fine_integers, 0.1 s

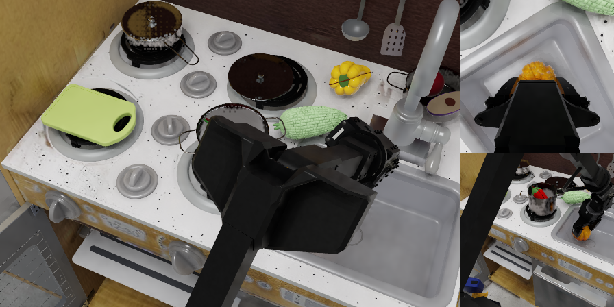R 405 -50 44, 13 19 -97, 87 -50 2, 52. Camera -5 -86 672, 55 24 -80, 41 -91 0
40482,-4954,4405,-26197,-15133,-3144,5198

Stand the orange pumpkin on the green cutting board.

40242,-4931,5445,-26172,-15135,-3015,4669
